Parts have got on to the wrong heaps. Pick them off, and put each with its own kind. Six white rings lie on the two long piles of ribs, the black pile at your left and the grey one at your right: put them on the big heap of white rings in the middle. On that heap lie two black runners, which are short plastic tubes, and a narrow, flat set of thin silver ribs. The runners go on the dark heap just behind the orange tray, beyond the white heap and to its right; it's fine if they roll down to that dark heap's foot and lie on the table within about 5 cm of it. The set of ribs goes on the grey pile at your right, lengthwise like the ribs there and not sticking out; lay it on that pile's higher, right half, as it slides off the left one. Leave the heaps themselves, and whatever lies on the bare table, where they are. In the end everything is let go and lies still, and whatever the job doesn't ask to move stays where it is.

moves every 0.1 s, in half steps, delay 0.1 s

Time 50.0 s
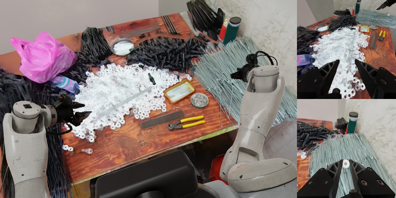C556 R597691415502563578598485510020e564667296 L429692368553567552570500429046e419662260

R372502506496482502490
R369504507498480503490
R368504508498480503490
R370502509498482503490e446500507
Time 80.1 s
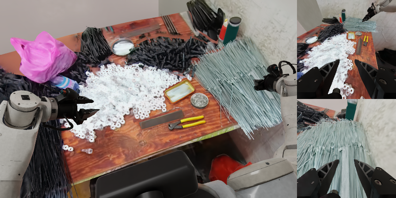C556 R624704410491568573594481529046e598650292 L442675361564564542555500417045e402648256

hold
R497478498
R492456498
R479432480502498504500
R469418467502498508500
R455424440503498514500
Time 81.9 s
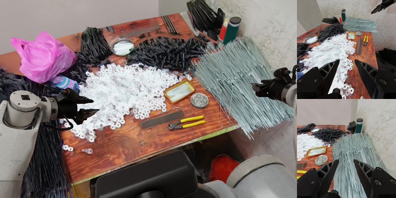C556 R603676383477561576596500529046e596658263 L442675361564564542555500417045e402648256

hold
hold
hold
hold
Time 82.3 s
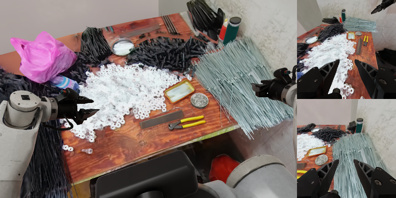C556 R603676383477561575596500530046e596658263 L442675361564564542555500417045e402648256

hold
hold
hold
hold
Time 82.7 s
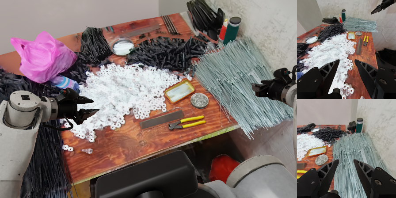C556 R603676383477562575596500530046e596658263 L442675361564564542555500417045e402648256

done
